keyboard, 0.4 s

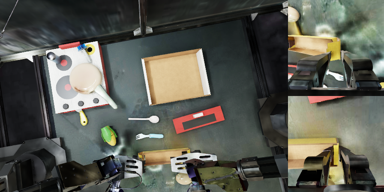R 171 750 -165, 7 100 0, 99 -7 8, 8. L -23 716 -182, 47 87 -12, -88 47 -6, 17. Camera 767, 0 100 7, 100 0 0

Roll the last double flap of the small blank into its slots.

R> x8 L> d17 f12 w1 j1 z9
